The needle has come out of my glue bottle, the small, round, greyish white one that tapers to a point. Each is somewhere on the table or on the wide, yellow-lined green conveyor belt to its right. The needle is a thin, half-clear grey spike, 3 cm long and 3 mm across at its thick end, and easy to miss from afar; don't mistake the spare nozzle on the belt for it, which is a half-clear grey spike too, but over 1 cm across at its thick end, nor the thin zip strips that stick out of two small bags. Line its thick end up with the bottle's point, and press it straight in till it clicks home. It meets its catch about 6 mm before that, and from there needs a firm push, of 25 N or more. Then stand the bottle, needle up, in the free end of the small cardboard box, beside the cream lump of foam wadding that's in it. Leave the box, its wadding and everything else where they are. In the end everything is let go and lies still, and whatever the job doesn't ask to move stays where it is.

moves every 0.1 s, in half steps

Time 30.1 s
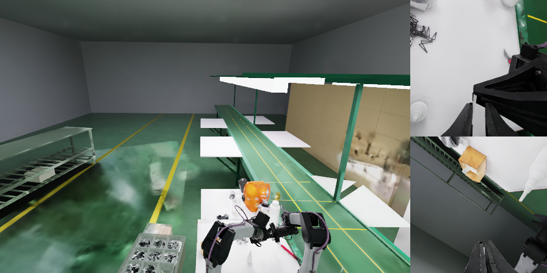C517 R577723480408537510515559421002 L577720477535573559591460496010

R497498495 L500500500
R497496495
R497496495
R497496495 L494494499
R497496495 L490490499502498498500
R497498495 L490490499
R497496495 L490490499
R497496495 L490490499
R497498495 L490490499
R499498496 L492492499
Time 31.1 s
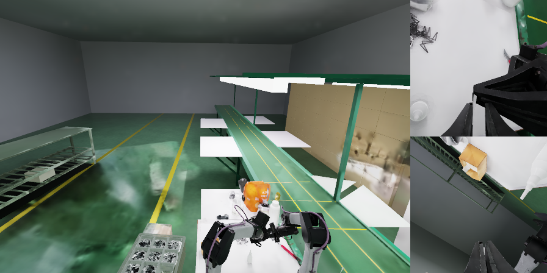C517 R577722480407535509515559421002 L577720476535573559591460496010

L494496501
R502504498 L496498501500500498491
R502506500 L496500501500500498491
R504506501
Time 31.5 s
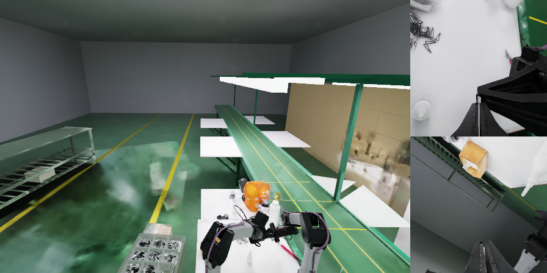C517 R576722480407535509514559420002 L575720476534573559591460497001

R504506501 L504496501
R504506501 L504498501
R504506501 L504498501
R504506503 L504498501
R504506503 L504498503
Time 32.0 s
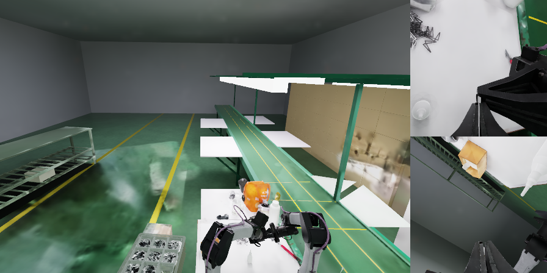C517 R576722479407535509514559420002 L575720476534573559591459497001

R504506503507500497531 L499504496498500502500
R503506505509500495531 L495512489493502505500
R522504501530502490521 L470524457477504517500
R542500500549504485500 L444538425460506529500
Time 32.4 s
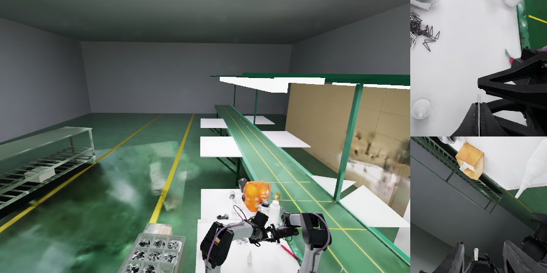C517 R577723478408537510516562423031 L574721475534575557592460497001

R537514481574492476500 L422552408429504544500
R523528469592478467500 L413558405407500557500
R503542450592468463500 L420548424401496559500
R498546445588466464500 L422556426397494560500
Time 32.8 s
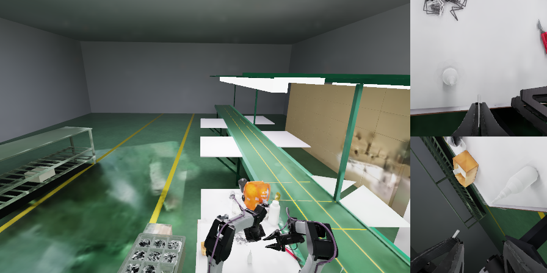C517 R581727469412544519530582452032 L568722471519593531597477508001

R495540447575470470500 L434554440410492550500
R495534451562476474500 L449536460428490538500
R493522463542484486500 L474536484456494526500
R492512473525492493500 L493542505475496517500
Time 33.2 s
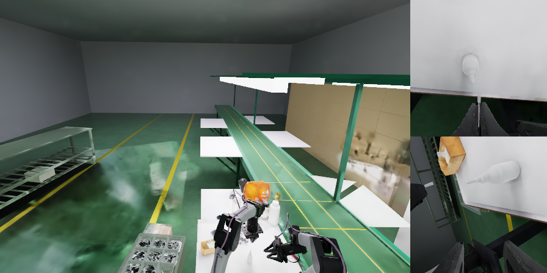C517 R580733459415548521543587478032 L565726474507599509598492517001

R495504491512496498500 L495540493482500514500
R498500502508498499500 L492532485484500512500
R499496510506498499500 L489520480484500512500
R499496510 L489516480486500510500
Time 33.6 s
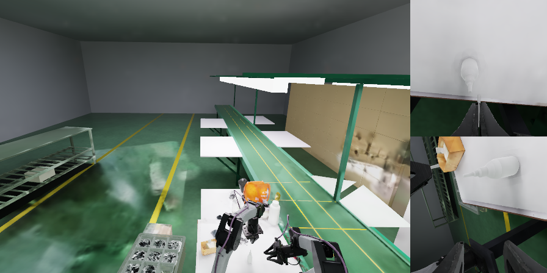C517 R580734457415548522544588480032 L565729475506600507598493518001

R499496510 L489516480486500510500
R499496510 L487520478484500512500
R499496510 L487518478486500510500
R501496508 L489512480489500508500
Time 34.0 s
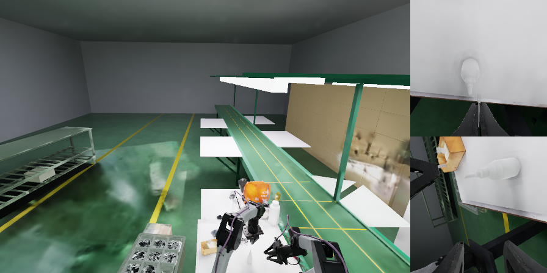C517 R579734458415548522545588482032 L565730475504600505598495518001

R501498506 L488504482491500507500
R501496506 L494502487493500505500
R501496506 L497500493
R501494504
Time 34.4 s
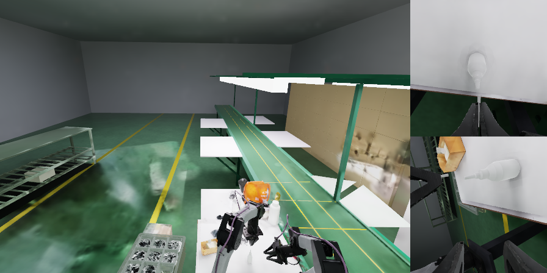C517 R579734458415548522545588483032 L564731473501600501598499518001

R499496504
hold
hold
hold
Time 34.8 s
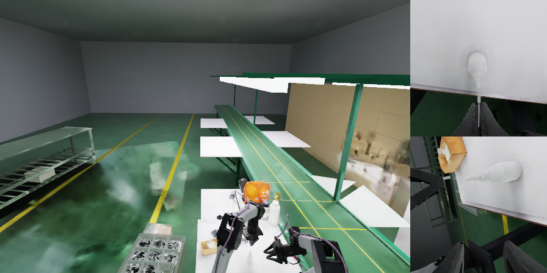C517 R579733459415548522545588484032 L564731473501600501598499518001

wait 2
L503510492500502502500
L506520487495504503500
L504524488495504503500
L501526490495502505500
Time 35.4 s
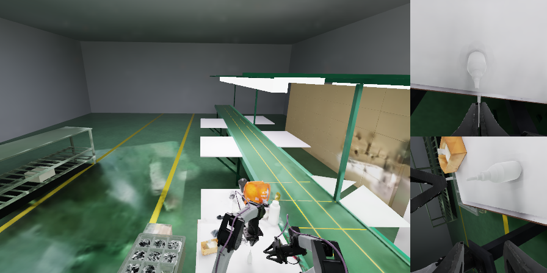C517 R579733459415548522545588483032 L564732472500600500598500518001

L499522492
L499516494
L499512494
L499510494
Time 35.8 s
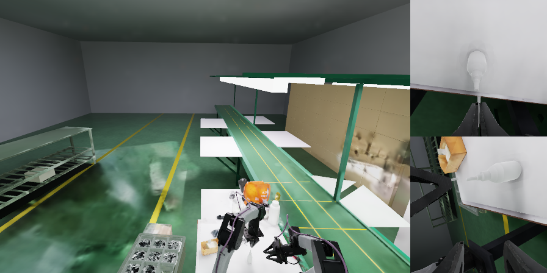C517 R579733459415548522545588483032 L564733472499600499598501517001

L499510494
L499510496
L500506498
hold
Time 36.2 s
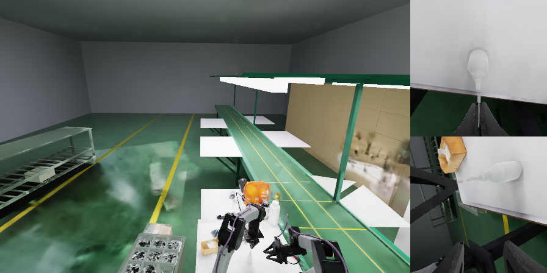C517 R579733459415548522545588483032 L564734471499600498599502517001

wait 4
L496500501
L493500503
L493500503
L496498501
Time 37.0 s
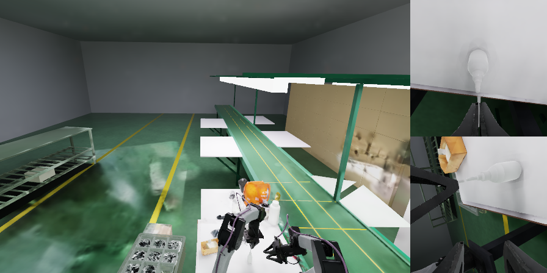C517 R579733459415548522545588483032 L564734471499600498598502517001

L496498501
L498496502
L497500504500500500500
L498504502
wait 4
L498494502
L498486502500500498500
L500488502
L500488502
L500488500
L500488500
L500490500
L500492500
L500490500
L500490500
L500490500
L500492500
L500492500
L500492500
L500492500
L500492500
L500492500
L500492500
L500492500
L500492500
L500494500
L500494502
L502494502
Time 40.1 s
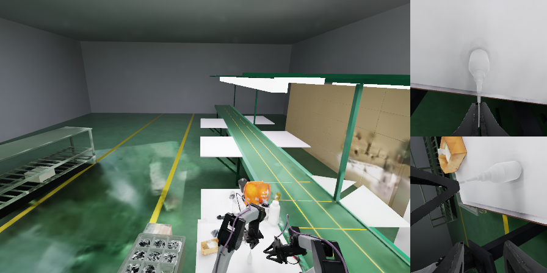C517 R579733459415548522545588483032 L564735471498600498598502517001

L502494502
L502496502
hold
hold
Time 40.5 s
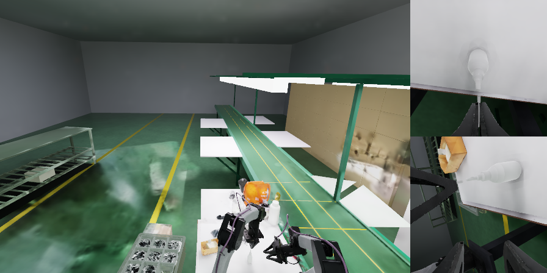C517 R579733459415548522545588483032 L564734471499600499599501517001

hold
hold
L497500504
L495500505
L495500505
L495500503
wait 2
L500508500
L500512502498500502500
L500512502
L500512500
L500512500
L500512500
L500512500
L500512502
L500512500
L500512500
L500510500
L500510502
L500510502
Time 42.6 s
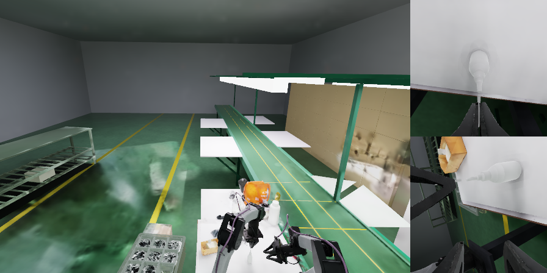C517 R579733459415548522545588483032 L564734472499600498598501517001

L500510500
L500506500
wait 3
L497518495495500503500
L493534491491500507500
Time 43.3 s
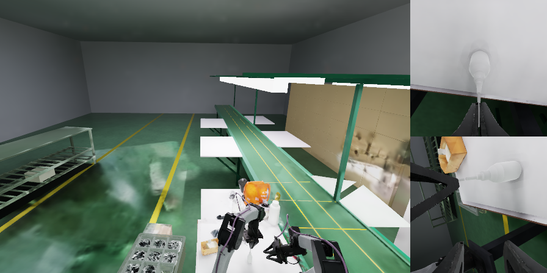C517 R579733459415548522545588483032 L563735472498600498598502517001

L486558484484500512500
L479580475479500517500
L473600466473500522500
L466620455466500527500
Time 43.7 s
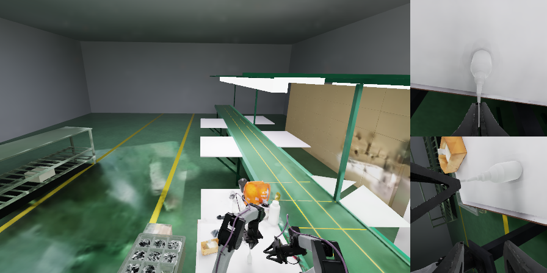C517 R579733459415548522545588483032 L563736471497600496598503517001

L461632450461500531500
L457642445459500533500
L456638443461500533500
L500500500500500500500
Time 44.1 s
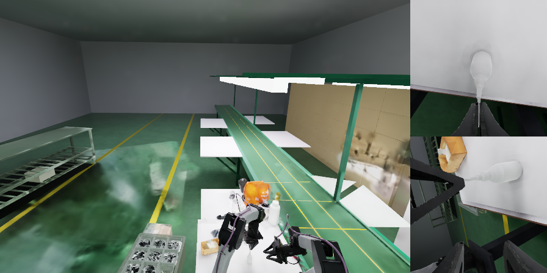C517 R579733459415548522545588483032 L563737471496600495598504517001

L500500500
L498502498
L498504498
L498504498
L490480499505508497500
L482454497511516493500
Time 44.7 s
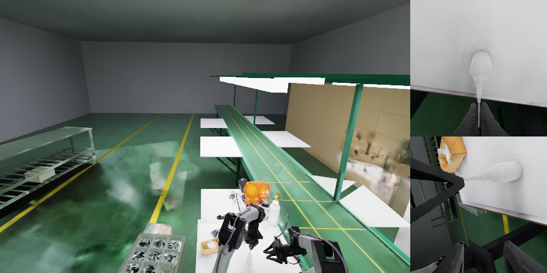C517 R579733459415548522545588483032 L563737471497600496599504516001

L439432503517524492500
L398412510521530491500
L366398517526528490500
L356398520527528492500
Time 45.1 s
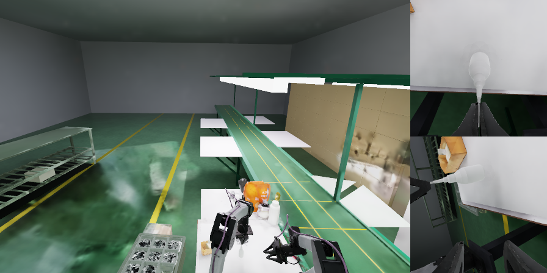C517 R579733459415548522545588483032 L547726473502600502600498507001

L355418522525526495500
L355436522520526501500
L351462527516518504500
L346478529511510508500
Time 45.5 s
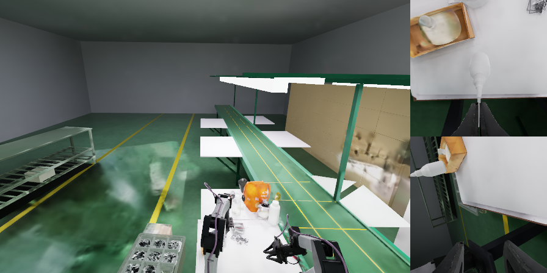C517 R579733459415548522545588483032 L521718479503599510600497503001

L357488526507496507500
L369490528507486505500
L410500526504484503500
L442512526500484502500
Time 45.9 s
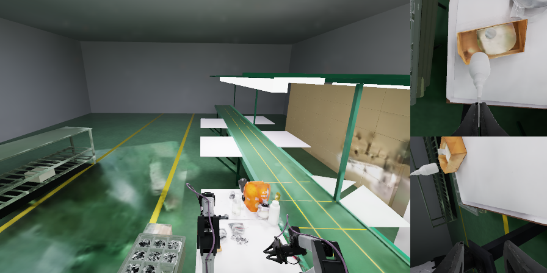C517 R579733459415548522545588483032 L502718482501599510599498512001

L477510523500492502500
L494502515
L500488512506500501500
L501482510508500501500
